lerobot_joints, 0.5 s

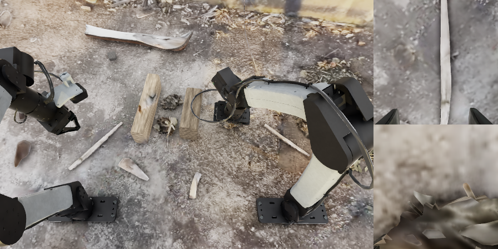R joints 32 103 61 -36 8 37, 308 -148 14, 23 -2 -97, -10 -100 0, 71. L joints 14 70 65 -77 11 53, 213 329 163, 17 -15 -97, -64 -77 1, 47. Camera -80 -6 711, 46 1 -89, 1 -100 -1
{"right_j1.pos": 31.7, "right_j2.pos": 103.4, "right_j3.pos": 60.6, "right_j4.pos": -36.5, "right_j5.pos": 8.0, "right_j6.pos": 36.5, "right_grip.pos": 73, "left_j1.pos": 13.7, "left_j2.pos": 70.0, "left_j3.pos": 64.5, "left_j4.pos": -76.7, "left_j5.pos": 10.9, "left_j6.pos": 52.6, "left_grip.pos": 48}

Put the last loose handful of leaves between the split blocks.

{"right_j1.pos": 31.5, "right_j2.pos": 103.4, "right_j3.pos": 60.3, "right_j4.pos": -36.7, "right_j5.pos": 7.7, "right_j6.pos": 36.5, "right_grip.pos": 60, "left_j1.pos": 13.7, "left_j2.pos": 70.0, "left_j3.pos": 64.5, "left_j4.pos": -76.7, "left_j5.pos": 10.9, "left_j6.pos": 52.6, "left_grip.pos": 47}
